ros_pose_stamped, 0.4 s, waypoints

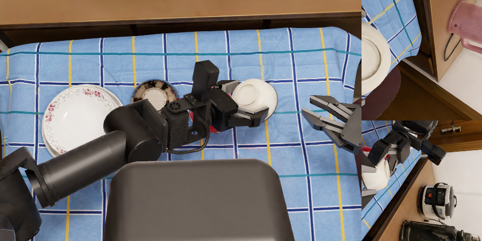R 320 -258 202, 54 78 -31, 82 -57 0, 24. L 370 -158 113, 37 -86 -35, -71 -51 48, 100. Camera 102 12 1084, 22 0 -98, -1 -100 0
right_pose: {position: {x: 0.3204, y: -0.2580, z: 0.2025}, orientation: {x: -0.715, y: -0.376, z: -0.522, w: 0.273}}
right_gripper: {position: 0.0240}
left_pose: {position: {x: 0.3697, y: -0.1575, z: 0.1131}, orientation: {x: 0.784, y: -0.249, z: 0.374, w: 0.428}}
left_gripper: {position: 0.0995}

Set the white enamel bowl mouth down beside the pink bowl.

right_pose: {position: {x: 0.3215, y: -0.2736, z: 0.2065}, orientation: {x: -0.733, y: -0.374, z: -0.508, w: 0.256}}
right_gripper: {position: 0.0249}
left_pose: {position: {x: 0.3665, y: -0.1860, z: 0.0832}, orientation: {x: 0.801, y: -0.350, z: 0.366, w: 0.320}}
left_gripper: {position: 0.0840}
